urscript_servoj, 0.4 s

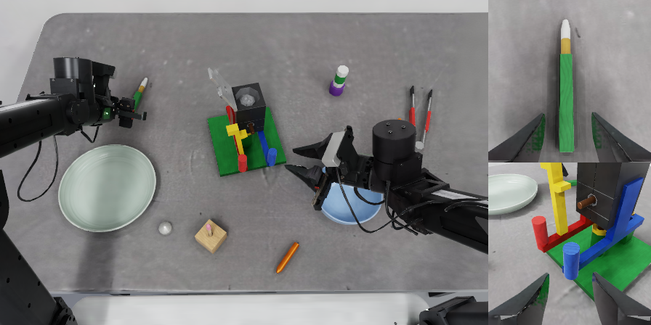R joints 17 82 30 22 -42 -21, 308 -88 114, 41 81 -43, 89 -46 -1, 35. L joints 0 109 65 -7 10 11, 476 280 49, 60 -14 -78, -25 -97 -1, 35. Camera -9 14 713, 46 -1 -89, -1 -100 0
servoj([0.3045, 1.4386, 0.5215, 0.3907, -0.7311, -0.3690]) # right
rq_move(150) # right
servoj([-0.0016, 1.9018, 1.1358, -0.1141, 0.1662, 0.1967]) # left
rq_move(148) # left

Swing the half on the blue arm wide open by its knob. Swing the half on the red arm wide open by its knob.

rq_move(153) # right
servoj([-0.0884, 1.7506, 1.0346, -0.1411, 0.1609, 0.1758]) # left
rq_move(146) # left
